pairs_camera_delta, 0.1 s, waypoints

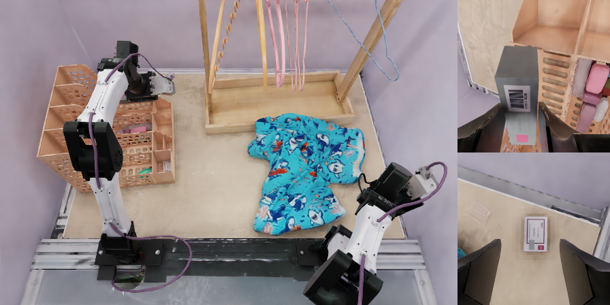R 504 141 898, 77 4 64, 32 85 -43, 63. L -309 -203 1014, 10 5 99, 10 99 -6, 34. Camera 953, 0 -48 -88

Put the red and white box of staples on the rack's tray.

R: position x=+15 y=+12 z=+33 rotation rx=+0.3 ry=+0.5 rz=-0.5 | L: position x=+50 y=-19 z=-35 rotation rx=+14.9 ry=+0.7 rz=-0.2 grip=-34
